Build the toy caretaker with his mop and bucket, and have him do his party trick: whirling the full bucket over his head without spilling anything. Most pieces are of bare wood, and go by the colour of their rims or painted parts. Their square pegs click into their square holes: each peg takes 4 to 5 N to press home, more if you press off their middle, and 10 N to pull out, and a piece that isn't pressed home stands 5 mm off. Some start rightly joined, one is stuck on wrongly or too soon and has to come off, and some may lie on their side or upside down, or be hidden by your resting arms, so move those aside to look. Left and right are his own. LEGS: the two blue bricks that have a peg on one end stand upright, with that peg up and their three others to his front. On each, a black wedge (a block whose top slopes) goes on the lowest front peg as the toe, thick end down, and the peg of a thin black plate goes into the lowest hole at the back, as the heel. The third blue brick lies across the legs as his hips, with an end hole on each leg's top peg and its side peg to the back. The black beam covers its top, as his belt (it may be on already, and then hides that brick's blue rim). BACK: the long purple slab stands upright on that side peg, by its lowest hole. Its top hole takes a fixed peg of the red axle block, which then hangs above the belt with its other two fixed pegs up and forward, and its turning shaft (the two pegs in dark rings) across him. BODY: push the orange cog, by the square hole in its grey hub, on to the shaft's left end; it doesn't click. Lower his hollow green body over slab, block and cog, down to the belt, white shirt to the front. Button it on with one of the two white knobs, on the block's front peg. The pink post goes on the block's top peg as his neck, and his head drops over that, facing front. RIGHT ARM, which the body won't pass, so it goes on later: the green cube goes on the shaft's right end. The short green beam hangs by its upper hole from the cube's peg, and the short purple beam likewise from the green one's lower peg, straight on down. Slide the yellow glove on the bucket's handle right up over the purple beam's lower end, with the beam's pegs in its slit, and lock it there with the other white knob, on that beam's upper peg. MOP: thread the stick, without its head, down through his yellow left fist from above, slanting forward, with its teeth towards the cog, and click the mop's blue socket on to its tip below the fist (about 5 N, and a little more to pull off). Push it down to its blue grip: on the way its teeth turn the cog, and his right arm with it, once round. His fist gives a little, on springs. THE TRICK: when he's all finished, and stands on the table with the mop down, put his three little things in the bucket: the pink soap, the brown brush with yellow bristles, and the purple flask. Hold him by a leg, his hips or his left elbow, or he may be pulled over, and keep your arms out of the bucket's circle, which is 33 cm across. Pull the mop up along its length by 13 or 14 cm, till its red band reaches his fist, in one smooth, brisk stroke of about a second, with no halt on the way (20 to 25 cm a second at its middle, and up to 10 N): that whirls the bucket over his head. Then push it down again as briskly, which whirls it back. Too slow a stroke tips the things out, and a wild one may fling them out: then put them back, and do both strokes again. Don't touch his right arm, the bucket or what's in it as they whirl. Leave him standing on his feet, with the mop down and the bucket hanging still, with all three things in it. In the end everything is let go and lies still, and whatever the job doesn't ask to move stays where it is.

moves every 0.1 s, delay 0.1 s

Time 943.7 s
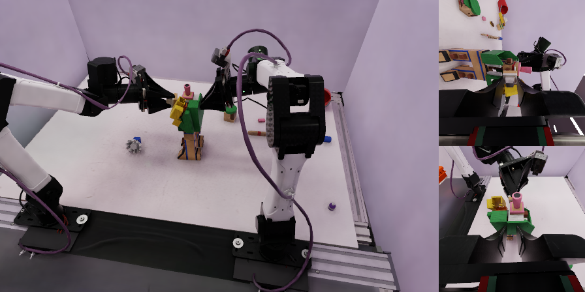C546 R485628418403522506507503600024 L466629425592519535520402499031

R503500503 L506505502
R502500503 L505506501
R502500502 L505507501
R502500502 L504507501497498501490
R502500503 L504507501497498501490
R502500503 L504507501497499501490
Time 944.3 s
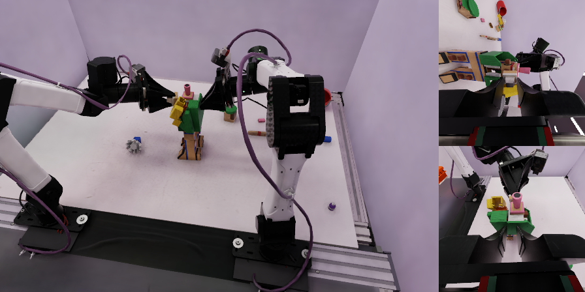C546 R485628418403522506507503600024 L466628425592518536520402498031

R502499503 L504507501
R502499503 L504507501
R502500503 L504507501
R502500503 L504507501
R503500503 L504507501
R503500503 L504507501
R502500503 L503506501
R502500502 L502504501
R502500502
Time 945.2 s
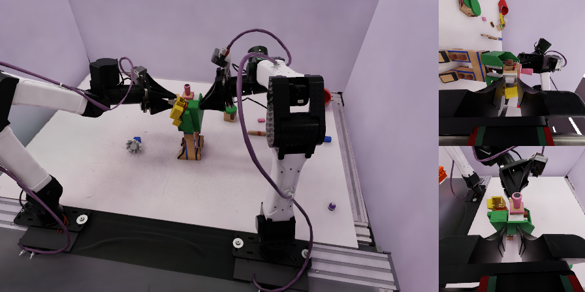C546 R485628418403522506507503600024 L467630425592519535521402501031

R502500503
R502500503
R502500503
R502500503
R502500503
R502500503
R503500503
R502500503
R502500503
R502500502
R503500503 L501500499501499500490
R502500503 L502501498
R502499503 L503502498
R502500502 L502503499
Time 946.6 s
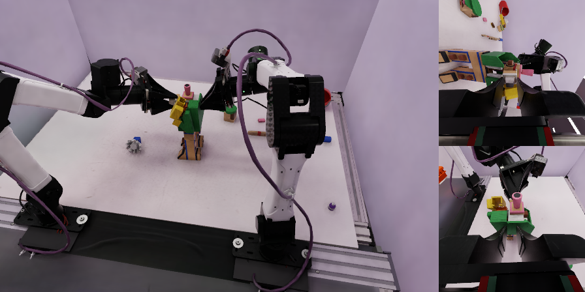C546 R485628418403522506507503600024 L468630425591520536521402501031

R502499503 L502504499
R502499503 L502505499
R502499503 L502505498
R501499503 L502505498
R501499503 L501505498
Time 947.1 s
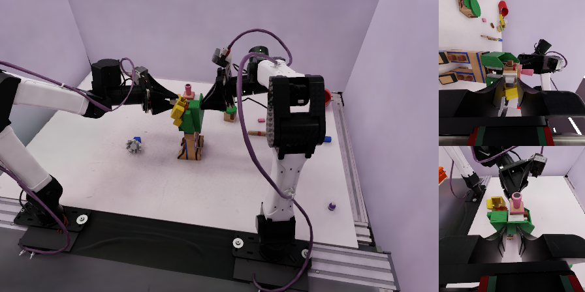C546 R485628418403522507508503600024 L468630426591519536520402500031

R501499503 L501505498
R501499503 L501505498
R501499503 L501505498
R501499503 L501505498
R501499503 L501505498
R500500503 L500505498
R500500503 L500505498
R500500503 L499505498
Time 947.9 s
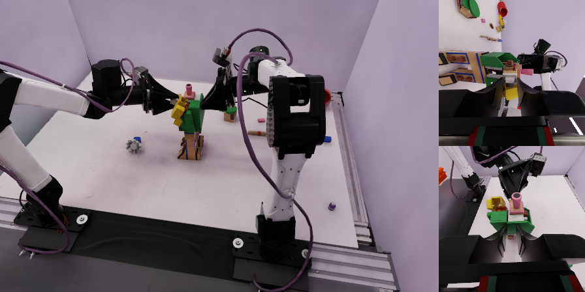C546 R486628418403523507508504600024 L469630426591518537520402499031

R500500503 L500505498
R500500503 L499505498
R500500503 L499505498
R499500503 L499505498
R499500503 L499505498
R500500503 L499505498
R500500502 L499505498
R499500502 L499505498
R499501502 L500504498
R500501502 L499503499
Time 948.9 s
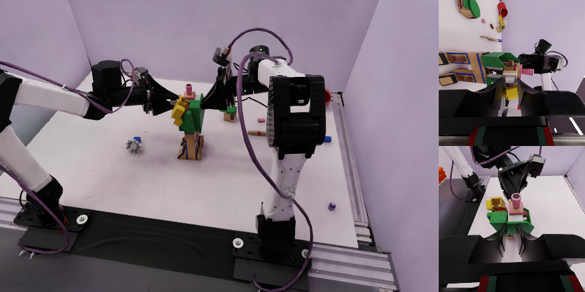C546 R486628418403523507508504600024 L469631425591518537520402499031

R500501502 L499502500
R499501502 L499502500
R499501502 L499502500
R499501502 L499502500
R499501502 L501505500498499502490
R499501502 L502507500497497503490
R499501502 L502509501497497503490
L501511502497497503490
L499510502498498503490
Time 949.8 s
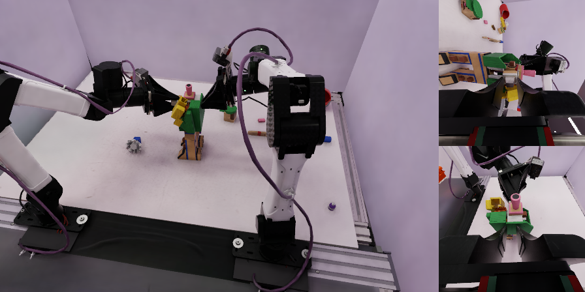C546 R486628419403523507508503600024 L469632426590519539521402500031

L499511502497499503490
L499513503497498503490
L499513502497498503490
L499513502497499503490
L499513502497499503490
L499513502497499503490
L499513502497499503490
L499513502497499503490
L499513502497499503490
L499513502497499503490
L500509502497502499490
L500505503497506494490
L501505503497509492490
R500501498 L502505501497510490490
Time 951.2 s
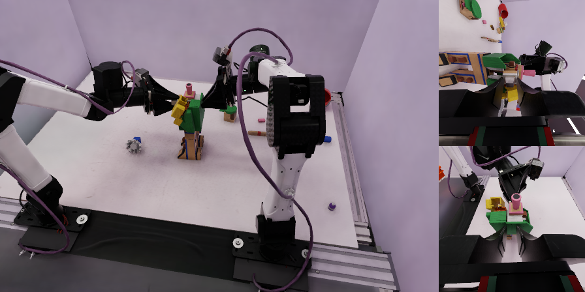C546 R486628419403522508508501600024 L469632427591517537518402501031

R500501498 L502504499498511490490
R500501497 L502504498498511490490
R499501497 L503503498498512490490
R499501497 L503502497499512490490
R499501497 L503502498499509493490
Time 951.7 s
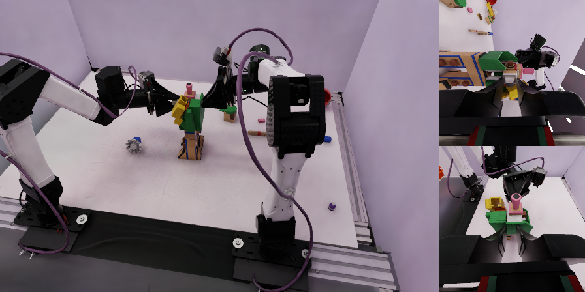C546 R486628420403522508508501600024 L471632427597503523503400501031

R499501497 L502501499499506497490
R499501497 L501501500499503499490
R499501497 L501501500499503501490
R499501497
R499501497
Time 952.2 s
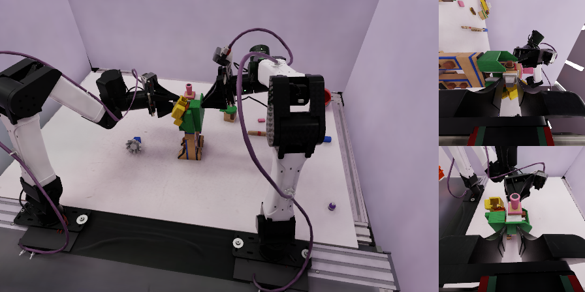C546 R486628420403522508508501600024 L471632426598499521499400501031

R499501497
R499501497
R500501497
R500501497
R500501497
R500501497
R500501497
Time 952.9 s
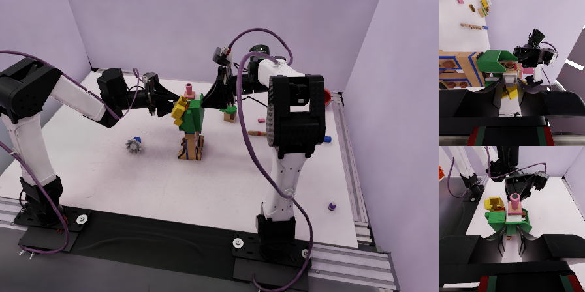C546 R486628420403522508508501600024 L471632426598500518500400501031

R500501497
R500501497
R500501497
R500501498
R500500498
hold
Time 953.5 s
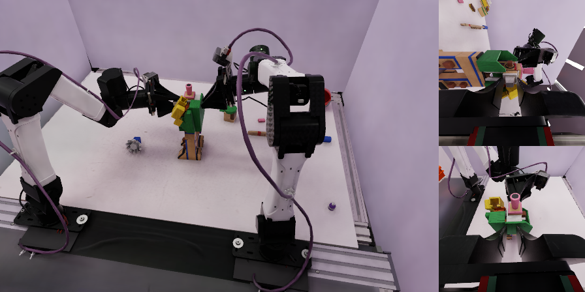C546 R486628419403523507508502600024 L471632426598500518500400501031

hold
hold
hold
R499499499 L501497501501500500490
R498499499501499501500 L501494500502500500490
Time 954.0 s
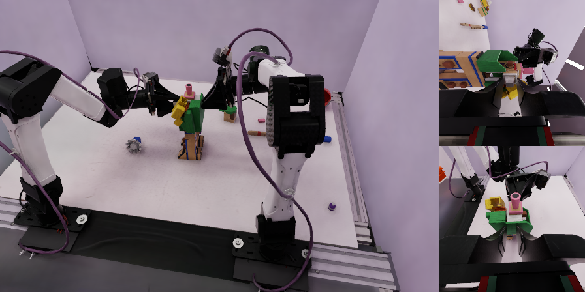C546 R486628419403523507508503600024 L471632426598500518500400501031

R497498499 L502491500503501500490
R497498498 L502489500503501500490
R496497498501498502500 L503489499503501499490
R494496497502497502500 L503490498503500499490
R492495496502497503500 L504489497503500498490
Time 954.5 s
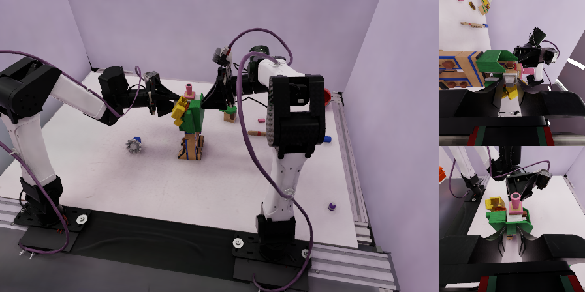C546 R486628419403523507508503600024 L472632426599501516501400501031

R491495495502496503500 L505489497503500498490
R491495495502496503500 L505489497503500498490
R492495496502497503500 L505489497503500498490
R492495495502497503500 L505489497503500498490
R492495496502497503500 L505489497503500498490
R492495495502496503500 L505489497503500498490
R492495495502496503500 L505489497503500498490
R493495495502496503500 L505489497503500498490
R492495495502497503500 L505489497503500498490
R495497497501498502500 L503492497
R497498498 L502496498501500499490
R500499499500499501500 L500495499
R504500500500500500500 L499494499500500500490
R508500499 L499494499
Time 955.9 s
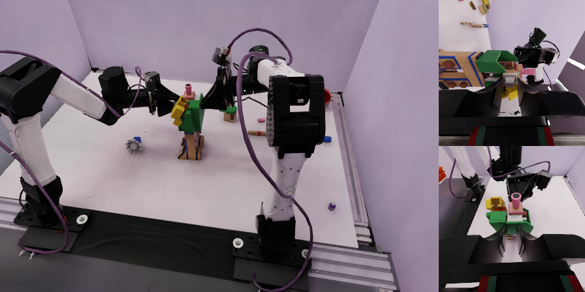C546 R485628419403523507508503600024 L472632426599502516502400501031

R512500499 L499494499
R512499501 L499494499
R514498502 L498494498
R516498503 L498494498
R518498504 L499494498
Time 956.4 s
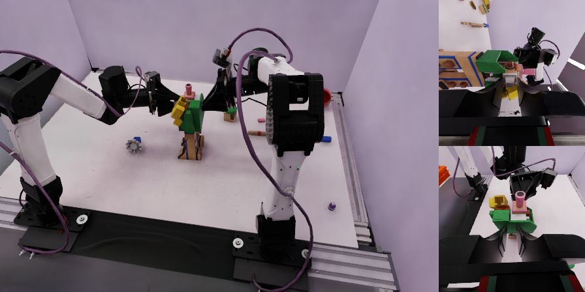C546 R487628417403523504505505600024 L472632426599502516502400501031

R518498504 L499494498
R518498503 L499495498
R515498503 L499494499
R512498503 L498495499
R509498503 L498494499
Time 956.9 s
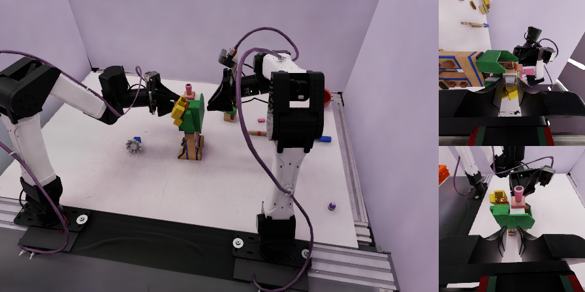C546 R490629417403524504505505600024 L472632426599502516502400501031

R508497504 L499494498
R508497505 L499495498
R508497505 L499495498
R508497506502502501500 L498495499
R508497506 L498494499
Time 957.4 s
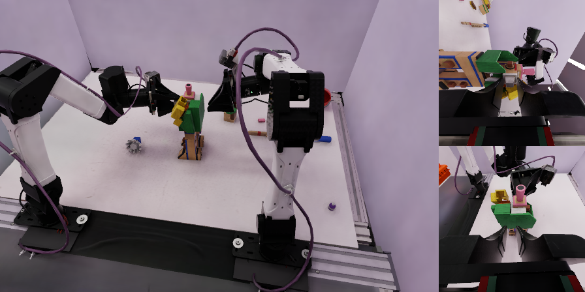C546 R490629416403524504505505600024 L472632426599502516502400501031

R508497506 L499494498
R508497506501502501500 L499495498
R508497506501502501500 L499495499
R507498505 L499495498
R506498503 L499495499
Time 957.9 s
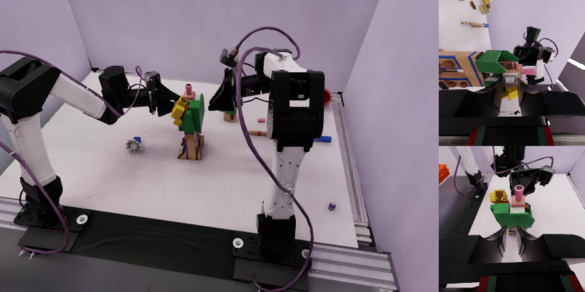C546 R491628417403524504505504600024 L472632426599502516502400501031

R505498503 L498495499
R505498503 L499494499
R505498504 L499494498
R505498504 L499495499
R505498504 L498495499
R505498504 L499495498
R505498504 L499494499
R505498503 L499494499
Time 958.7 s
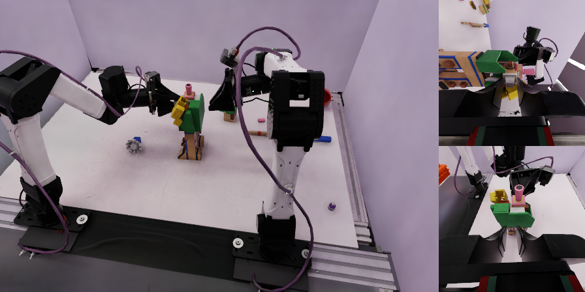C546 R491628417403523504506504600024 L472632426599502516502400501031

R503499502 L499494499
L498494498
L499495499
L499495499
R511501499 L500496499
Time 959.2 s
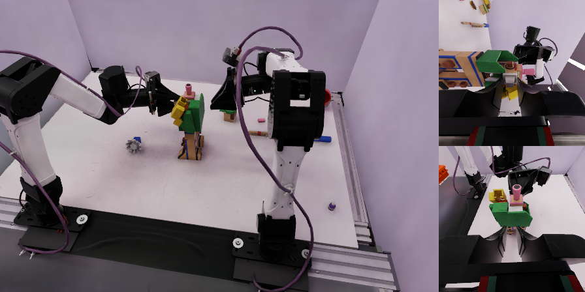C546 R492628418403523505506504600024 L472632426599502516502400501031

R523501499 L501497499
R530512502499502496500 L500497499500500500522
R531524500496503493500 L500497499500500500522
R526535499494504488500 L497497499500500500523
R524542503493505484500 L494492499503500498506
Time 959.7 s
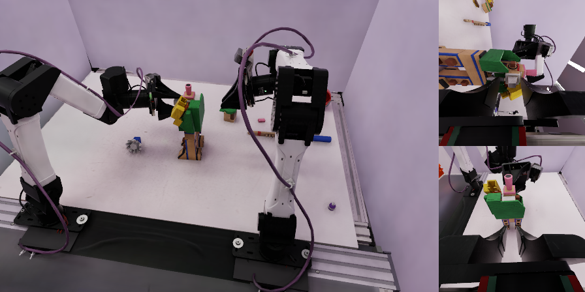C546 R502630421403524509510502599024 L472634426599506515505400506052

R520543504493505483500 L492489499505499497500
R524548508491508482536 L487488498506499497500
R528550511491511481536 L482488497506499496500
R527546511491511482526 L481488496506499496500
R532545512491515481500 L472487497506499496500
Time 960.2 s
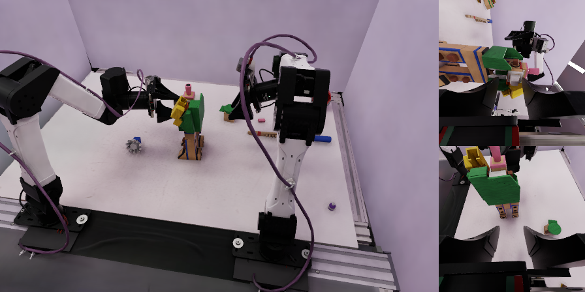C546 R509642424409539515518505598060 L470635424599507514506400508056

R535543514491517480500 L466486497507498496500
R529536510492515484500 L470485497507499496500
R533530512493518483500 L477478495513497501500
R536527513494521483500 L485473492518497507500
R542525513495525482500 L486471490521495513500
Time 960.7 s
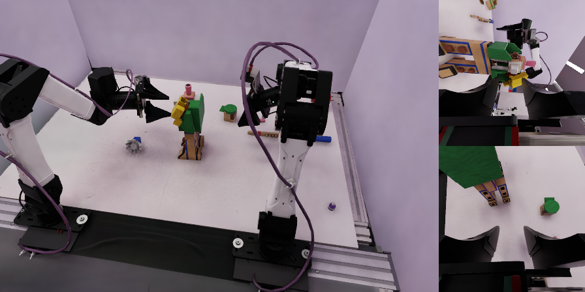C546 R517652429418553524533508594060 L462634424599508515507400506056

R546520514496527482500 L486472493523493516500
R547511515499529482500 L488476498522491519500
R547504517500530483500 L489483500521490521500
R546502515501531485500 L490487500520490522500
R547499515502532486500 L493488498520490522500
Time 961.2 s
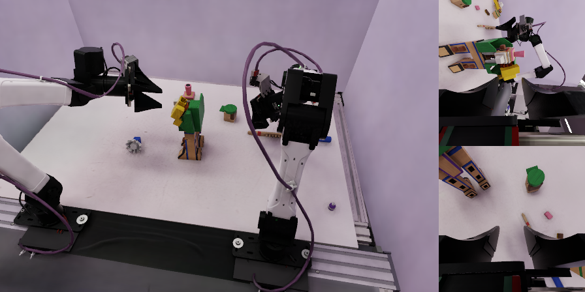C546 R531659434438567542560506580060 L458623419594524524528406482056

R548498513503533488500 L496488498521490522500
R548495513504534489500 L498487499521490522500
R548491513505534490500 L500485499522489521500
R548488513507534491500 L502482500523489521500
R548486512508534492500 L502481501524488520500
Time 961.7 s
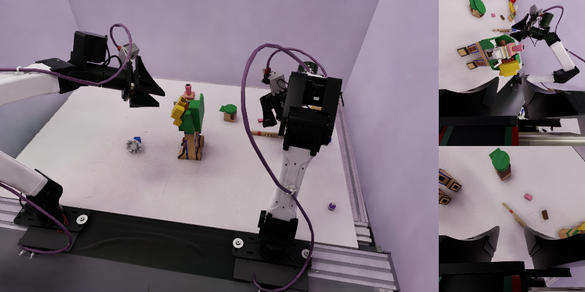C546 R545659437461571558583499556060 L460620413584543533553422467056

R548485511509535492500 L502478503524487519500
R547484511510535493500 L504476507525486519500
R547483511512535494500 L506475510525486518500
R547483511513535495500 L509477515525486518500
R548482511515535496500 L511485520524485518500
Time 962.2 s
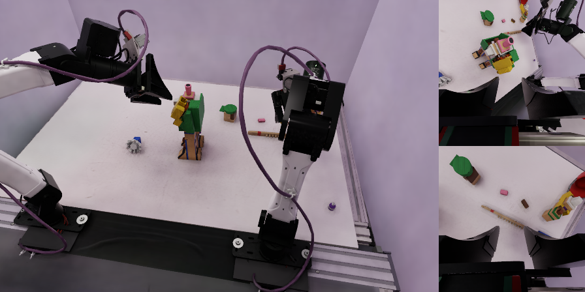C546 R558658440485569571596493527060 L465613407571552548571447453056

R548483512516535496500 L511494523523485519500
R548484512517534496500 L511496523524485518500
R547488514519534497500 L511493525525485516500
R548491515520534497500 L511490526525485515500
R545503517521533498500 L510487527524486513500
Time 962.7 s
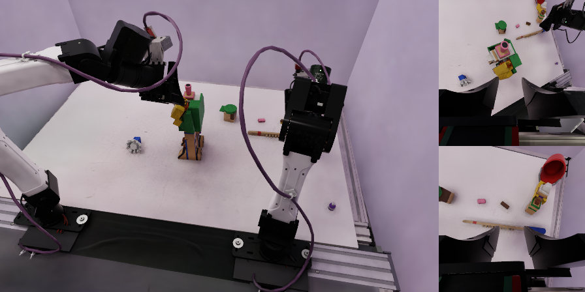C546 R570658443509560579600492495060 L471617409552557564584480450056

R541512517519530499500 L508485527523487511500
R536517515517527499500 L505485525520488508500
R532513511516524499500 L502483522516490504500
R528504509517521498500 L501481518512491499500
R525498507516518497500 L500480515509492496500
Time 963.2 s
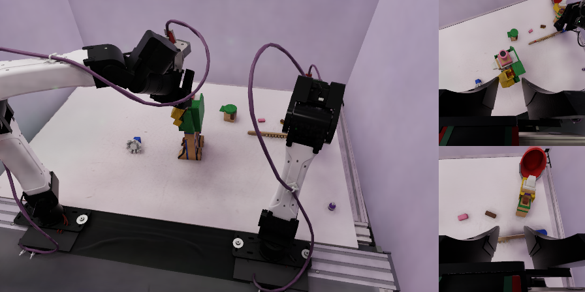C546 R578668448526552581596496473060 L474618413539553575588503453056

R522497505514516497500 L501481513507493494500
R520497503512515497500 L502482511506494494500
R519497501511514497500 L503483510505495494500
R517498499510513498500 L503483510505495494500
R516499499509513498500 L504483510505495493500
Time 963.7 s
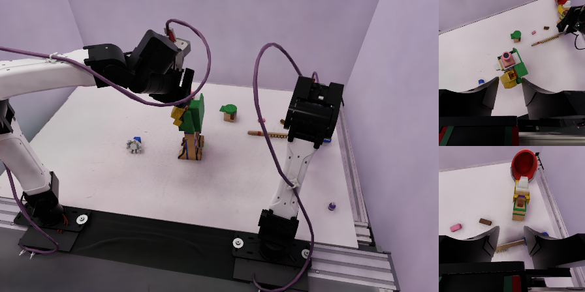C546 R580671450532546583594498465060 L473617413537552577589504454056

R516499498509513498500 L504484510505495493500
R515497498508512498500 L504485510505495493500
R513495497507511498500 L504485510505495493500
R512493496507510497500 L504485510505495493500
R512492496506509497500 L504485510505495493500
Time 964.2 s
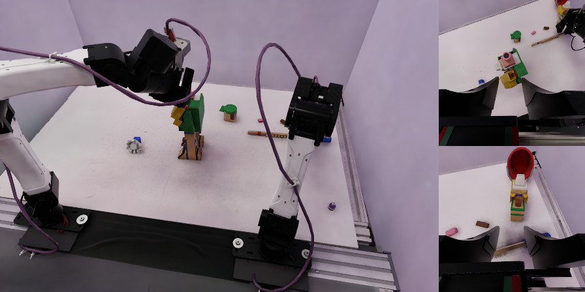C546 R582673450535544583592500462060 L473617413537552577589504454056

R511493496506509497500 L504485510505495493500
R511494496505508498500 L505485509505496493500
R511493496505508498500 L505486508504496494500
R511494495505508498500 L505489506503498494500
R511494496505508498500 L504491504502498495500
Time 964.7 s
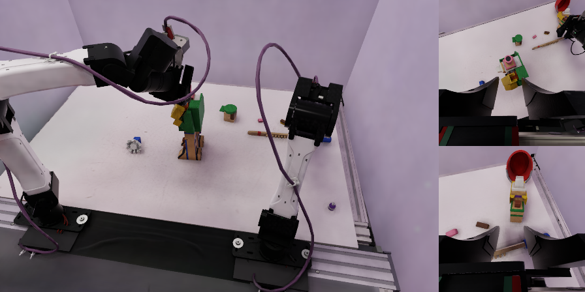C546 R582672450535543583592500461060 L473615415536549579590504457056

R510494496505508498500 L504494503501499496500
R510494496505508498500 L503495503501499497500
R510494496505508498500 L503495503501499497500
R510494496505508498500 L503495503501499497500
R510494496505508498500 L503495503501499497500
R510494496504508498500 L503495503501499497500
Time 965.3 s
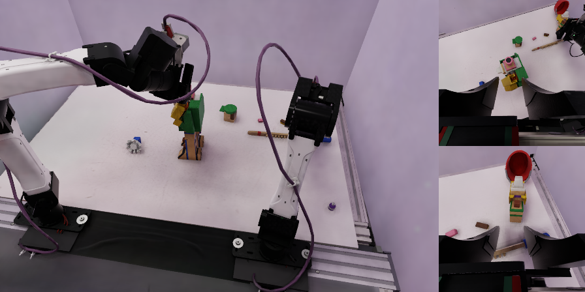C546 R582672450536543583592500460060 L473615415536548580590504457056

R508493498504506498500 L503495503501499497500
R506493500503504498500 L503495502501499497500
R504494500503503498500 L503496502501499497500
R503495500502502498500 L503496502501499497500
R503496500 L503496502
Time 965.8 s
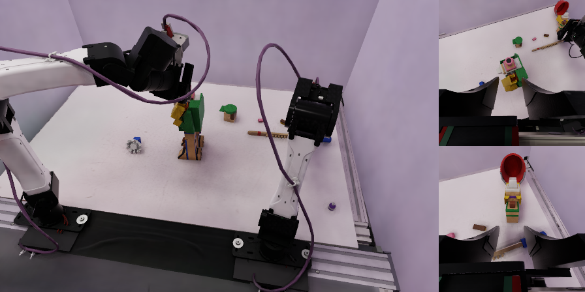C546 R584672449540540582590500456060 L473614415536548580591503458056

R502496500 L503496502
R502496500 L503497501
R502497500 L502497501
R502497500 L502498501
R502497500 L502498501
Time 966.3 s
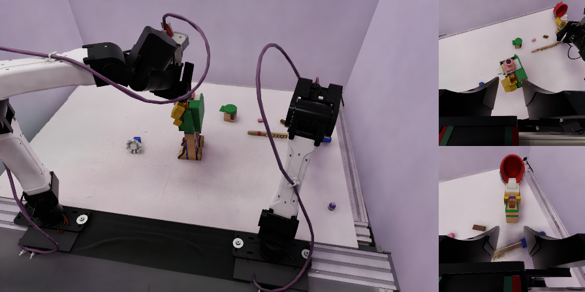C546 R584672449541540582590500456060 L474614416536547581591503458056

R506495509 L504503510500500498494
R509494516502502498500 L506506517500500498494
R511493521503502498500 L507509522500500499495
R511489521504502498500 L506511519
R510489520504501498500 L507511516
R509489518503501498500 L507509511
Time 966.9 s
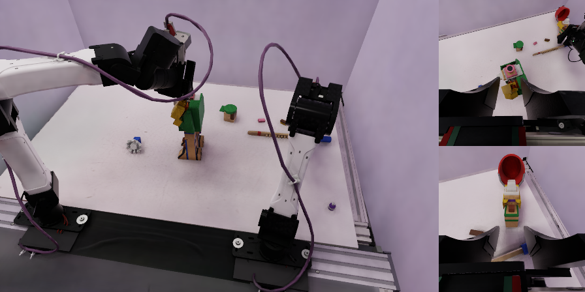C546 R586673453542539582589500455060 L475616421535546582591503460050

R509491518503501498500 L507508511499503499500
R509492516502501498500 L507508511
R508492514 L506508509
R508492514 L506509508
R508493514 L506508508
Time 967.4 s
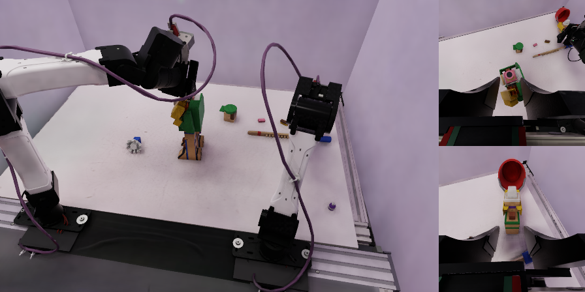C546 R588674457542538582589500454060 L477617424536546581591502459050

R508494513 L505507509
R507494510 L504506507
R506493507 L503504505
R505492506 L502502503
R505491506 L502502503
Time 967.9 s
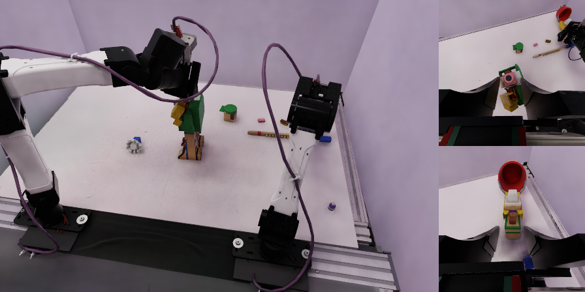C546 R589674459542538582589500454060 L478619426536546581591502459050

R505491506 L502502503
R505491506 L501502503
R505492506 L501502503
R505492506 L501503503
R504493505 L501503503
R503496503 L501502503
R503497502 L501503502
R503497502 L501503502
R503496502 L501503502
R503496502 L501503502
R503496502 L501503502
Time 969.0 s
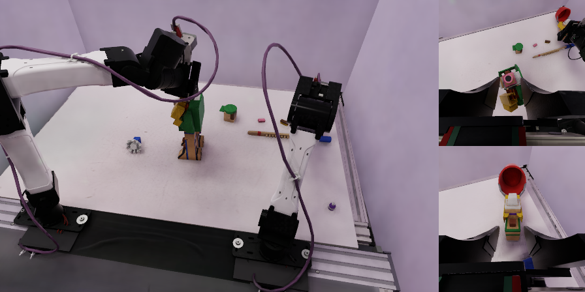C546 R589673460543537582589500454060 L478619426536546581591502458050

R503496502 L501503502
R503496502 L500503502
R503496502 L500503501
R502496502 L500503500
R502496503 L500503500
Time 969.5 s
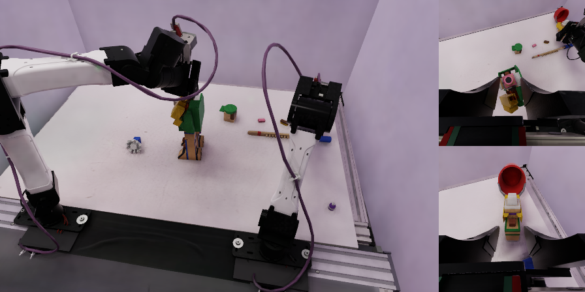C546 R589673460543537582589500454060 L478619426537546581590501457050

R502496502 L500503500
R502498502 L500503500
R501498501 L500503500
R501498501 L500503500
R501498501 L499503500
R501498501 L499502500
R501498501 L499502500
R501498501 L499502500
R501497501496500502500 L498503500
R501496501491500505500 L497503501
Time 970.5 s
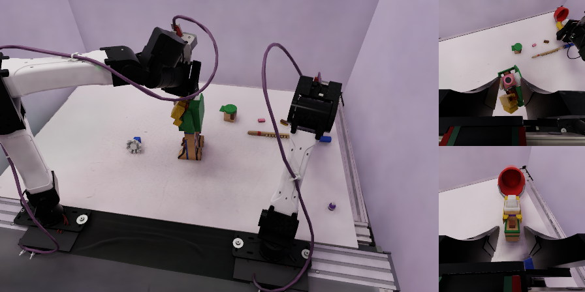C546 R590672460543538582589500454060 L478619426538546580590501457050

R501496500491500505500 L497503501
R500498498494500504500 L497504501
R497502494496500503460 L497504500499500501460
R496502494497499502460 L498504499499500501460
R497498497499499501470 L498504499499500501468
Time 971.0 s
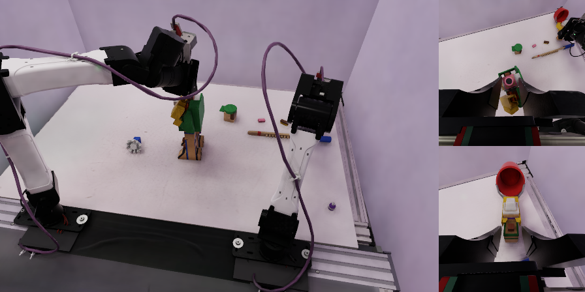C546 R591672461542545579588499453038 L478619427538546580590500457018

R497497498500499501483 L497504499499499501490
R497497498500499501483 L497504499499499501491
R497497498500499501483 L497504499499499501491
R497497498 L497504499
R497497498 L497504499
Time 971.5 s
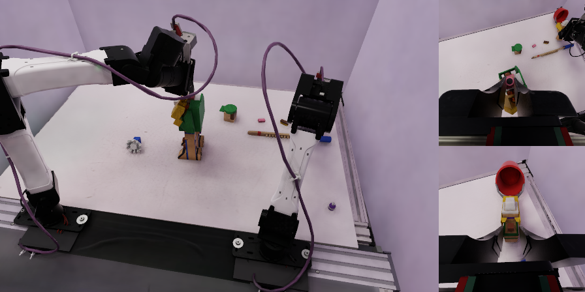C546 R591672461542545579588499453038 L478619427538546580591500458018

R497497498 L497504499
R497497498 L497504499
R497497497 L497504499
R497497497 L497504499
R497497498 L497504499
R498497497 L498504499
R497497498 L497504499
R498497497 L498504499
R498497498 L498504499
R497497498 L498504499
R498497497 L498504499
R498497497 L498504499
R498497498 L498504499
R498497498 L498504499
R498497498 L498504499
R498497497 L498504498
R498497497 L498504498
R498497498 L499504499
R498497498 L499504499
R498498498 L499504499
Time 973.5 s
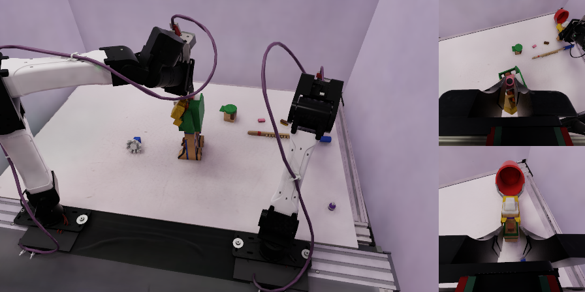C546 R591672461542545578588499453038 L478619427537546581591500458018

R498498498 L499504498
R498498498 L499503499
R498497498 L499503499
R498498498500500500514 L499503499
R498498499500500500509 L499503499
R498498499501500500508 L499503499
R498497500 L499503499
R499496501 L499503499
